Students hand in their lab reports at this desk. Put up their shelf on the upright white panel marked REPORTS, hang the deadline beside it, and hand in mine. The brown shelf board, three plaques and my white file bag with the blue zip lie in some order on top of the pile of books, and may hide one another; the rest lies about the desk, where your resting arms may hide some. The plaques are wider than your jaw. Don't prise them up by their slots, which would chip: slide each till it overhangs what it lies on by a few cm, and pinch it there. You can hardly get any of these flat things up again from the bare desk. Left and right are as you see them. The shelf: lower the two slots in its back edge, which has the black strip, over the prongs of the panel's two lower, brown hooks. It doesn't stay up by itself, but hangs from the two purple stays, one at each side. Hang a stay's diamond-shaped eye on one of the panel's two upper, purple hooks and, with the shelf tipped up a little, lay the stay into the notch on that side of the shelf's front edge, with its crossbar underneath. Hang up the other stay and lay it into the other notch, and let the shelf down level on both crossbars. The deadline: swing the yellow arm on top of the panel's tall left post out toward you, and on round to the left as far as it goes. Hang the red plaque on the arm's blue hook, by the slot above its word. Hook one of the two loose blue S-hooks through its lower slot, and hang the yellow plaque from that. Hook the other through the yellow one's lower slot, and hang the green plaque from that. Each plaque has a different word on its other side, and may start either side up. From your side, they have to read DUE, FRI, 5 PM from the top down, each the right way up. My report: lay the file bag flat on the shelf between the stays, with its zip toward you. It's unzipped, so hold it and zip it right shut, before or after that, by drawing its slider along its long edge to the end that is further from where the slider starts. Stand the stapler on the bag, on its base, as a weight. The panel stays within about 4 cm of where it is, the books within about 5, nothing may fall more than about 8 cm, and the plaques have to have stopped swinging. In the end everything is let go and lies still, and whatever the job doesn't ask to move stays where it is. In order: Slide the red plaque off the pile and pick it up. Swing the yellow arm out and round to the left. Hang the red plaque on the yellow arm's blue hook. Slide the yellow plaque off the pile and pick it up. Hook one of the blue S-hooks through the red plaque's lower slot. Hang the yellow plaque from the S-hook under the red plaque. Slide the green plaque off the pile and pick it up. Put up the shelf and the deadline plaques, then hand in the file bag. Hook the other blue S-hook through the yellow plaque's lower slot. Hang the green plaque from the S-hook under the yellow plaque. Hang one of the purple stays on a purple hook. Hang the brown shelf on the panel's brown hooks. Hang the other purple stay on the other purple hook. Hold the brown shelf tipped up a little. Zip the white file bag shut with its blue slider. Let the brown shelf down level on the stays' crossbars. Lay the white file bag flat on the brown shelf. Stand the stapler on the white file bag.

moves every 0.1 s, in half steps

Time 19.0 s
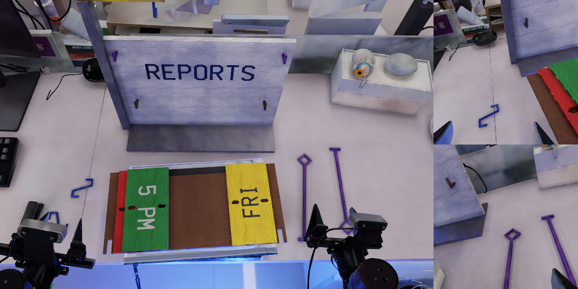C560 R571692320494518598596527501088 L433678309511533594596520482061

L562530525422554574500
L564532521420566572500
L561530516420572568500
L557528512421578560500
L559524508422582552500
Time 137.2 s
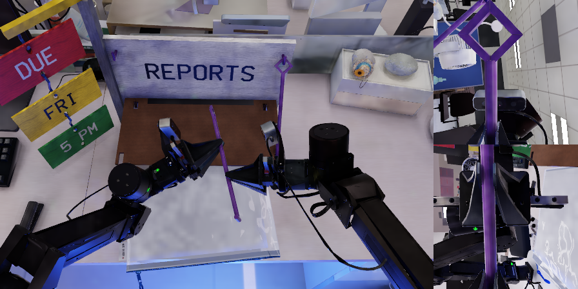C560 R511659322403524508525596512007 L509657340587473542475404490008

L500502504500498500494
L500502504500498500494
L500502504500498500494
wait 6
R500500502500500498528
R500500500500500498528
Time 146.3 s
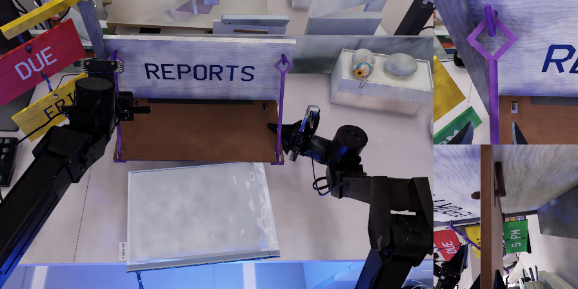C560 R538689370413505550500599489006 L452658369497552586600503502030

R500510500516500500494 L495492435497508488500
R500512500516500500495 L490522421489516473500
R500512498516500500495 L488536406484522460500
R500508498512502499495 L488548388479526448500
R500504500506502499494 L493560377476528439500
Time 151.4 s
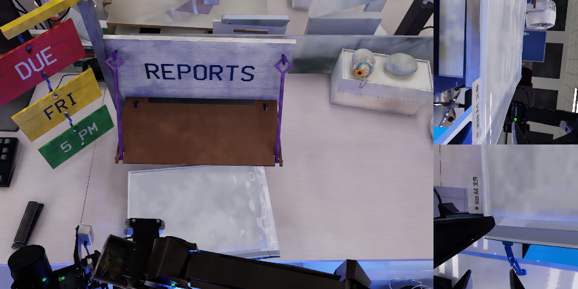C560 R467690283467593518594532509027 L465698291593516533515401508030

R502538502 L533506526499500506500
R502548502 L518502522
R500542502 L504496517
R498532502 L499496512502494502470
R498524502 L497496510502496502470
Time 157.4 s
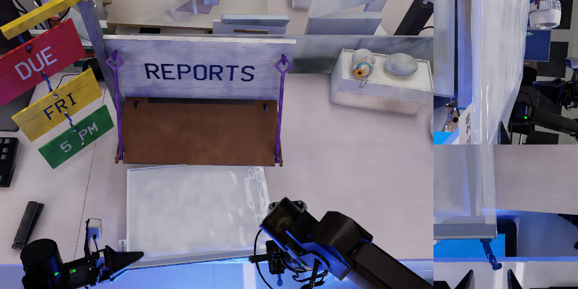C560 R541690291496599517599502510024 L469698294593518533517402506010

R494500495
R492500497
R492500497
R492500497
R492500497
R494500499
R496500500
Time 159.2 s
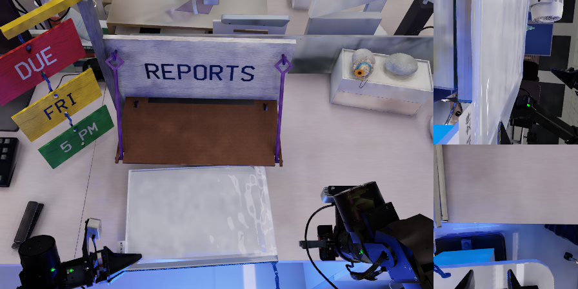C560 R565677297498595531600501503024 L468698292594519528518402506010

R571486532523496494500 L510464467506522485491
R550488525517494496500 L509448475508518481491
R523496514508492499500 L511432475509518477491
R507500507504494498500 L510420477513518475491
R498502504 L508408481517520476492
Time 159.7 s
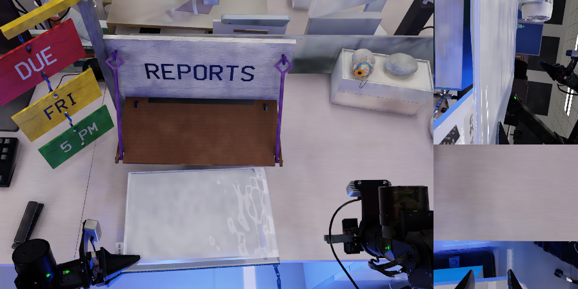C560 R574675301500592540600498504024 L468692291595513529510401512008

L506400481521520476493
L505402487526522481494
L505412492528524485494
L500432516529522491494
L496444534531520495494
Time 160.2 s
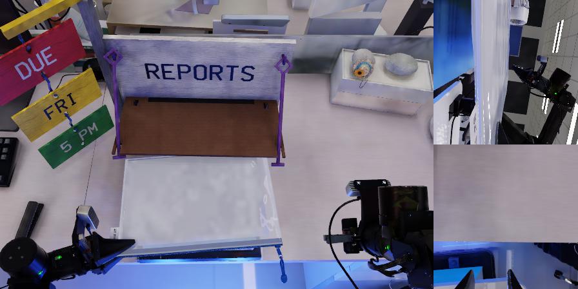C560 R574675301500592540600498505024 L466682298596502530498401514007

L494454542532516499494
L492460539532516501494
L499464514530516503494
L503466490530516505494
L507470477528518505495
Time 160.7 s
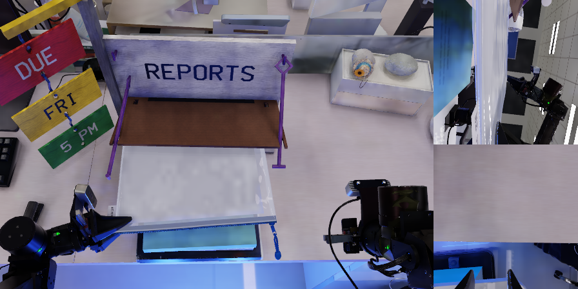C560 R574675301500592540600498505024 L464680307595500530496401513007

L507470477530518505495
L508470479530518503495
L508470479530518503495
L509474477526516503495
L506484479516514504495
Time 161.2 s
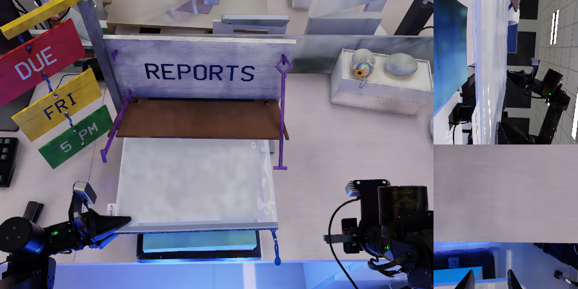C560 R573675301500592540600498505024 L465677306597499526498400503007

L503492486508508503495
L503498494
hold
hold
hold
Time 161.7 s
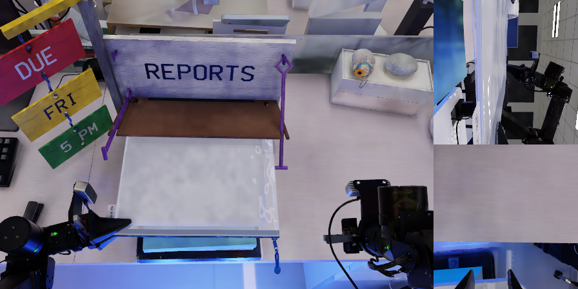C560 R573675301500592540600498505024 L465676305597499523499400500007

R499498526506514517500
R498496554513526534500
R492492594520544556500
R487488619526554573500
R481488639523556585500
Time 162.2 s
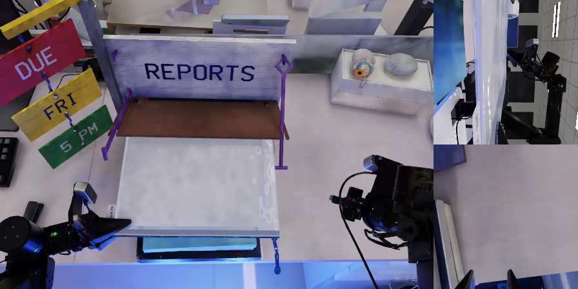C560 R573675319482583552592533479024 L465676305597499523499400501007

R477484644520552593500
R466488645512538598500
R461488645506526599500
R450492629496510596500
R442492614490498591500
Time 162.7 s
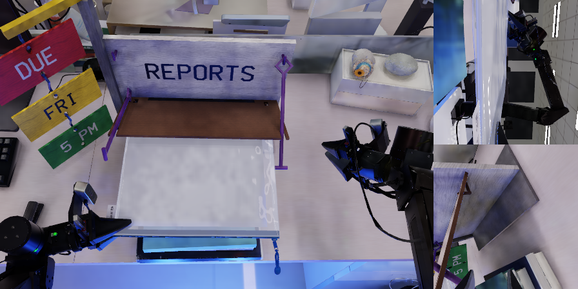C560 R565677351444556561539583460024 L465676305597499523499400501007

R436494596485484585500
R431496581483476581500
R435496560485476563500
R445492544491480547500
R452488533497488526500
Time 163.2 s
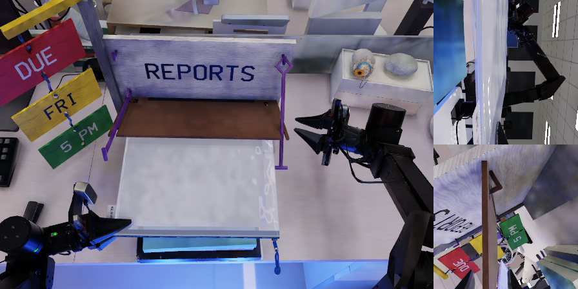C560 R552681367416528546502587451024 L465676305597499523499400501007

R455492525501494512500
R472490515
R491492509
R503492506
R504492504
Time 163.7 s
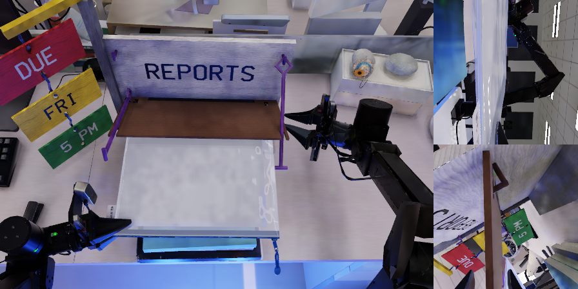C560 R547680369414525544500587451024 L465676305597499523499400501007

R504494502
R502494502
R502494502
R500496502
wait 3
R489502505
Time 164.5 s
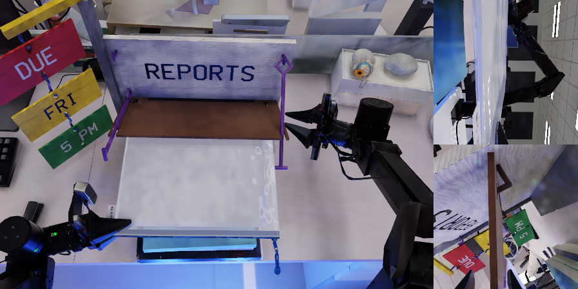C560 R547680370414525545500587451024 L465676305597499523499400501007

R477506512
R468510515
R468512515502500500500
R470510517
R470512517
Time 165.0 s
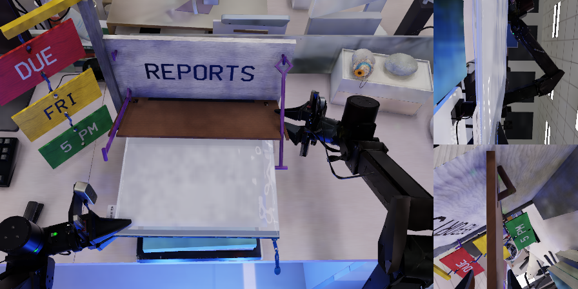C560 R540681373414524545500588453024 L465676305597499523499400501007

R481508510
R493504505
R500500502500500498476
R500502502500500498476
R500504500500500498488
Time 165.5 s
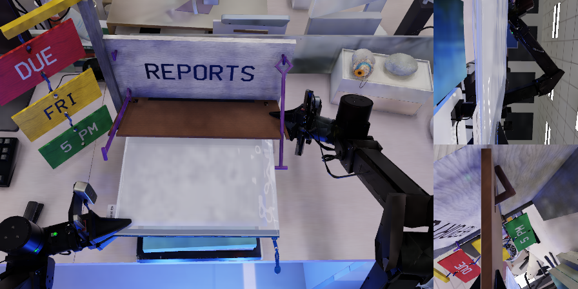C560 R538682374414524545500588452006 L465676305597499524499400501007

R500502502502500498495
R500502500502500498495
R500502500502500498495
hold
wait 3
L497504488500498500495
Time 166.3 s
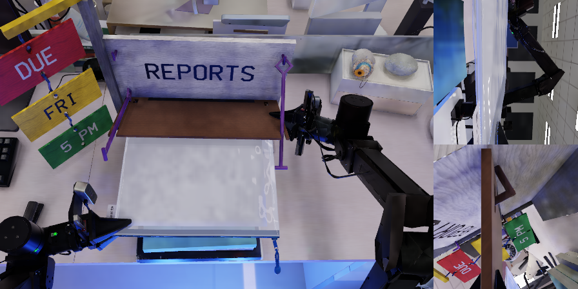C560 R538682374414525545501588453006 L465676304597499524499400501006

L497506476500494502495
L495506467500494504495
L493510471498492504495
L495522473496492504495
L497526474496492504495
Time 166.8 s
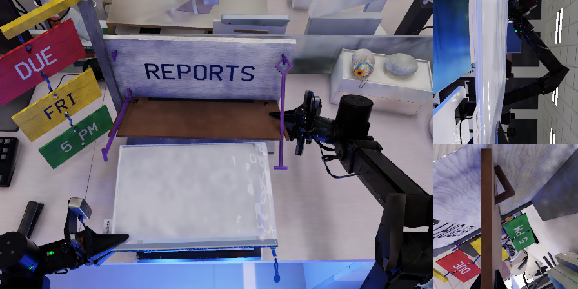C560 R538682374414525545501588453006 L464678297596501529501400500006

L499530474496494504495
L499532476496496504495
L500536478498498504495
L502538480497500506495
L504538484
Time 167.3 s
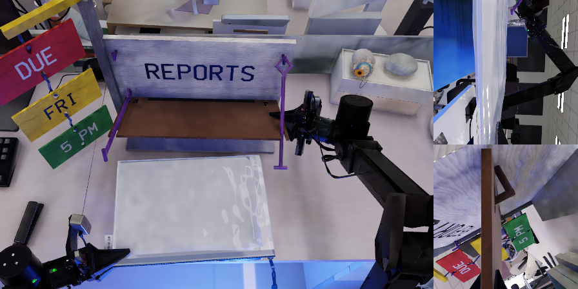C560 R538682374414525545501588453006 L464686292595505532505400502006

L503540486498502504495
L507534487500506504495
L514528485502510502495
L516524484500514500495
L516516486500514500495
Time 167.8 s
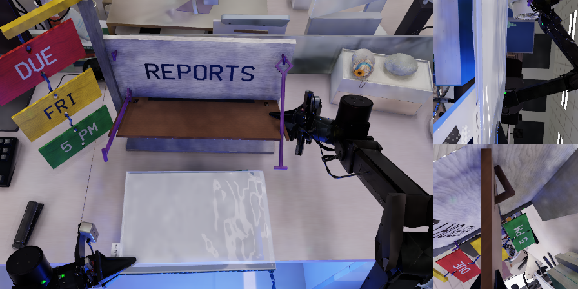C560 R538682374414525545501588453006 L466693290596508528507400504006

L513514487502512502495
L511518487500510502495
L507524491498508504495
L505530492495504506495
L503526494491502505495
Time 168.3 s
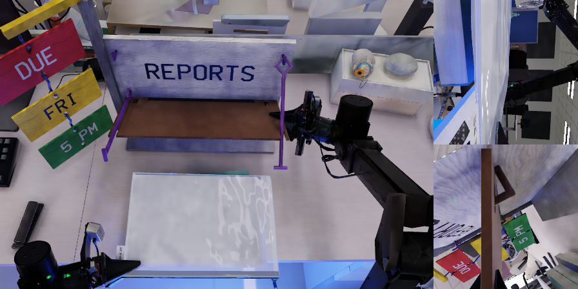C560 R538682374414525545501588453006 L468696289597509522510401499007

L500520496490498503494
L500516498490498503494
L500516498490498501494
L500516498490496501494
L500514498492496501494
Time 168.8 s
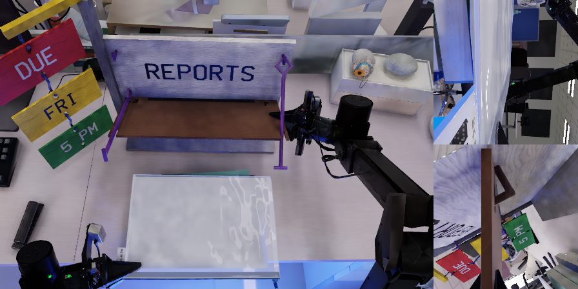C560 R538682374414525545501588453006 L468697288597510521510401500007

L498512500492496503494
L498510502494496503494
L498508504496496502494
L498506504
L500504504
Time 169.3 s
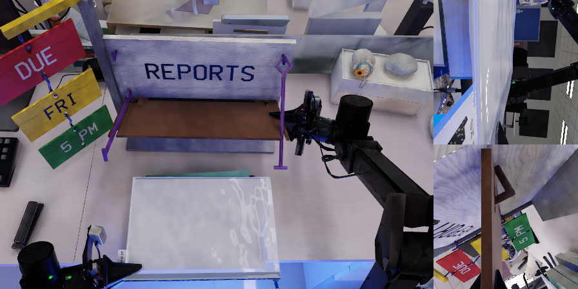C560 R538682374414525545501588453006 L468698287597510521510401502007

L499504506
L497502506
L497502506
L500502504
L500502504
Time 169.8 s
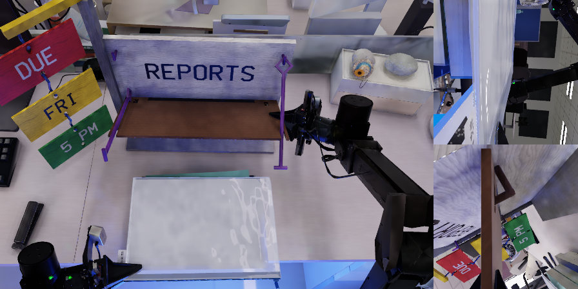C560 R538682374414525545501588453006 L468698287597511521510401503007

L500502504
L498502504
L498502504
L498502504
L498502504
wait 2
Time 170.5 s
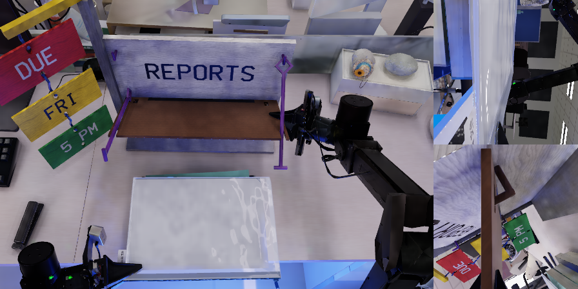C560 R538682374414525545501588453006 L468698288597511522510401503007

L500502502500498502522
L500500502500500502522
L503492490500508496516
L510480479503516490500
L487478474505506488500
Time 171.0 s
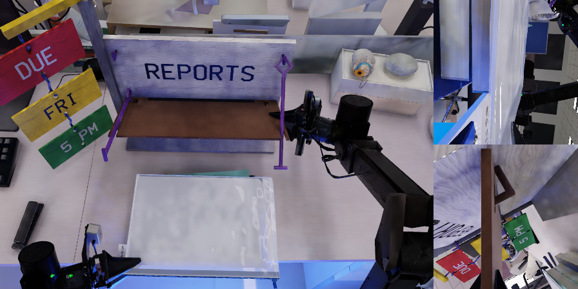C560 R538682374414525545501588453006 L466700291594515529515401505028

L463480470505494488500
L449486470503482492500
L447488472501478494500
L452488477499476494500
L458484481499476492500
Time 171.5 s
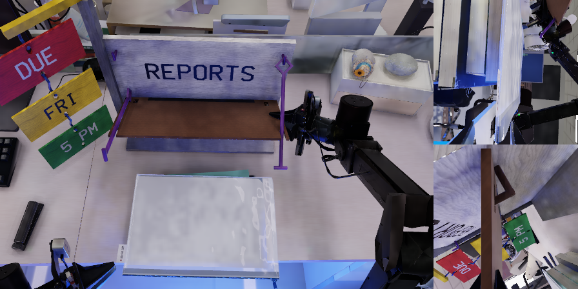C560 R538682374414525545501588453006 L453699288585515551514401506028

L466468500501484492500
L472454513501492492500
L472430539499496492500
L470416557497498492500
L474410578493502491500
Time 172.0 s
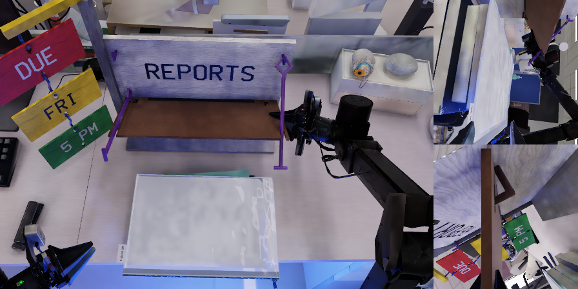C560 R538682374414525545501588453006 L443688298578517560512401512028

L481412584487506489500
L489414587485508486500
L494414590485510486500
L500420593485510486500
L506426593483510488500
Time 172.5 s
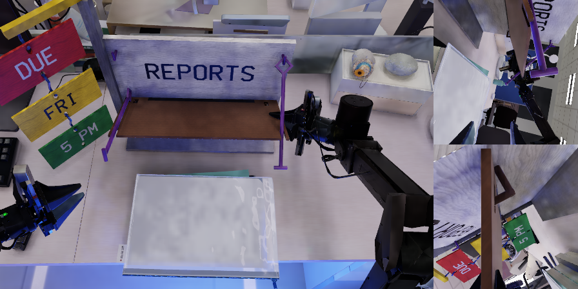C560 R538682374414525545501588453006 L439670322581520556507403523028

L511444582483510488500
L516458572485510488500
L524476559485510488500
L527484553485510488500
L519486526491508491500
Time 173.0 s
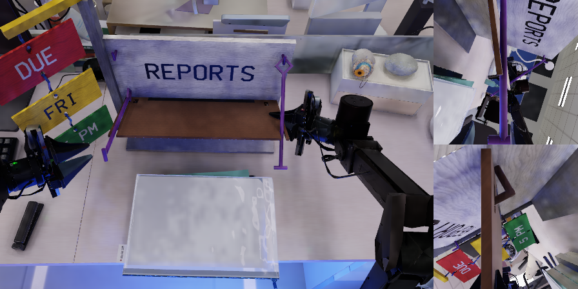C560 R538682374414525545501588453006 L442666340583523551504406535028

L512486505499508494500
L509484493503508494500
L509486491503508494500
L509486489503508494500
L509486489503508494500
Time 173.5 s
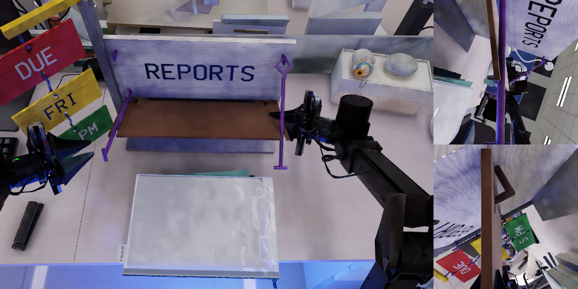C560 R538682374414525545501588453006 L443666341584522550503407536028

L509488491502506496500
L507490495
L502492496
L502494498
hold
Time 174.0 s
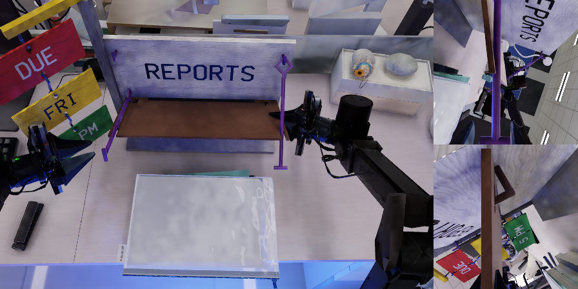C560 R538682374414525545501588453006 L444664340585520548503406535028

hold
hold
L512502505
L523506512
L528508519500498498500
L526512523
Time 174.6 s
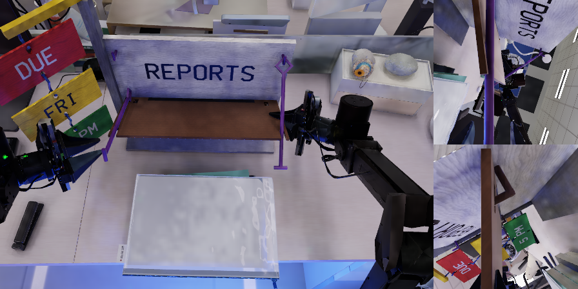C560 R538682374414525545501588453006 L448664341586519547502406534028

L526514525
L526514523
L514512516
L503512510
L495510508498496500472
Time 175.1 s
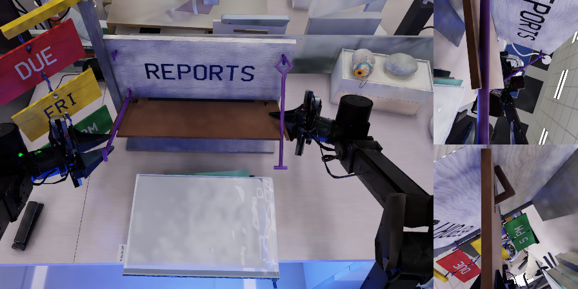C560 R538682374414525545501588453006 L453664344586519547502406534021

L495510506498496500472
L495510506500496502485
L495508506500496502493
L495508508500498502493
L495508506502498502493
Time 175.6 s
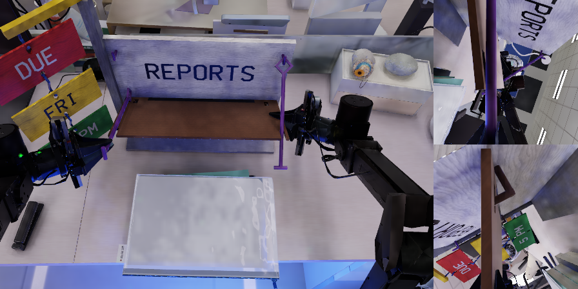C560 R538682374414525545501588453006 L453665344586518547501406535008

L497506506
L497504506
L497504506
L497502506
L496492498
L497482490
L498474482502496504494
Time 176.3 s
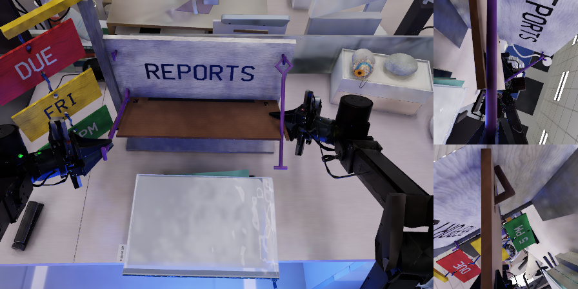C560 R538682374414525545501588453006 L452665344585520549502406535007

L499466474502500504494
L504474466506508515494
L510482461512512523494
L513488455518516538494
L513490451523518547494
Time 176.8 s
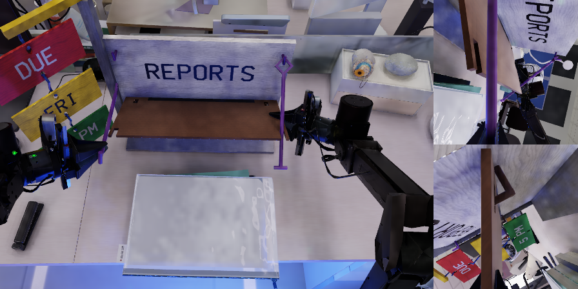C560 R538682374414525545501588453006 L451662340578534552524406525007

L513488453527516553494
L511488455527514553494
L508482459524512555494
L508480463524510555494
L506480466522508555494
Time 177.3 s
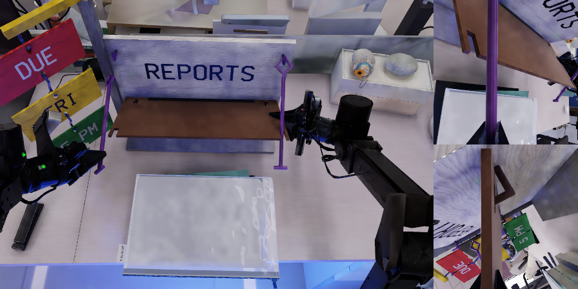C560 R538682374414525545501588453006 L451660333559557558568426504007

L505482470523506553494
L502482478523502553494
L502482484523500553494
L501482492521498548494
L502484498519496544494
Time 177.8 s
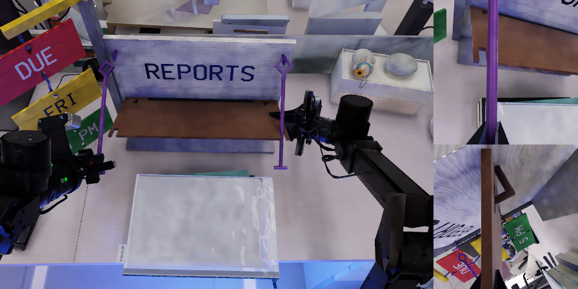C560 R538682374414525545501588453006 L451657332528566570593465495007

L502484504519492544494
L501482510522492543494
L501484514520492538494
L502490514517492534494
L503498506508496519494
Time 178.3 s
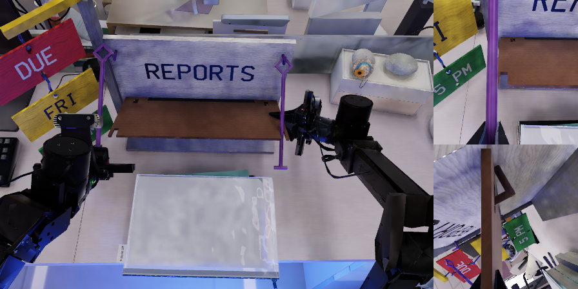C560 R538682374414525545501588453006 L450655335500559581600500500007

L506498499
L509498495498504496494
L511500493497506494494
L511502493497506494494
L511502493497506494494
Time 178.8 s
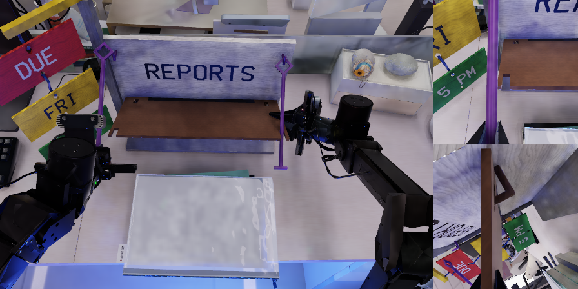C560 R538682374414525545501588453006 L450655335499558581600502500007

L509500495498504496494
L506498497
L504498496
hold
hold
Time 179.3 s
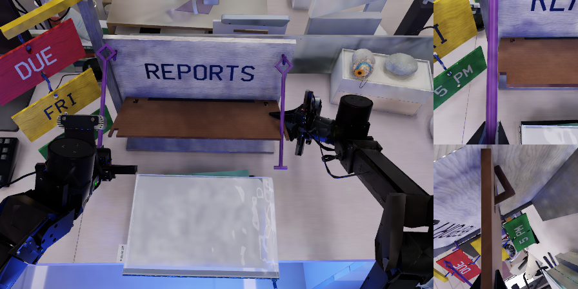C560 R538682374414525545501588453006 L451655335500559581600501499007

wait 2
L501504514
L499506528500502502494
L500510538
L500510536502502504494
L501512528
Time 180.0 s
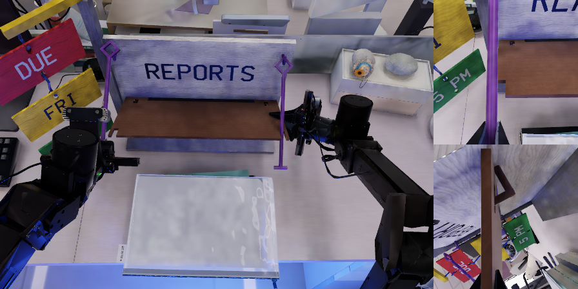C560 R538682374414525545501588453006 L451657340501559580600502498007

L502514520
L501510512
L501508506
L500512504
L500518504
